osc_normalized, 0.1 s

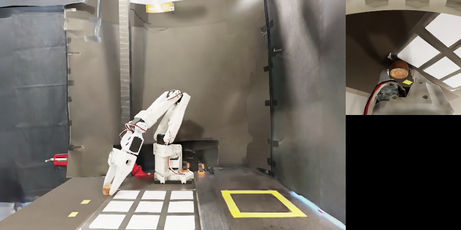R 100 -142 15, 24 -34 -91, 80 61 -2, 39. Camera 616 35 193, -100 -6 -2, -6 100 -2

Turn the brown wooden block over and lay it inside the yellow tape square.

[0.000, 0.000, 0.000, 0.000, 0.000, -0.004, 1.00]
